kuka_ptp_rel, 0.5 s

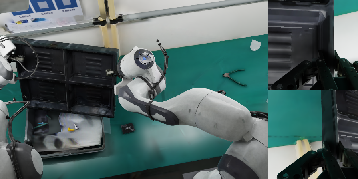R joints 23 -3 9 -127 4 152 29, 530 15 314, 38 26 -89, -6 96 26, 19. L joints 8 6 5 -112 -22 144 42, 682 447 338, 49 -12 -87, 27 96 2, 21. Camera 2 30 1260, 42 -8 -90, -18 -98 0

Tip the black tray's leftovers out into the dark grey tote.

R: PTP_REL {A1 -2.69, A2 1.89, A3 -6.40, A4 1.86, A5 13.29, A6 -11.13, A7 -17.57}
R: GRIP(0.2)
L: PTP_REL {A1 -5.49, A2 3.65, A3 -0.98, A4 3.77, A5 12.42, A6 -7.83, A7 -17.07}
L: GRIP(0.1)
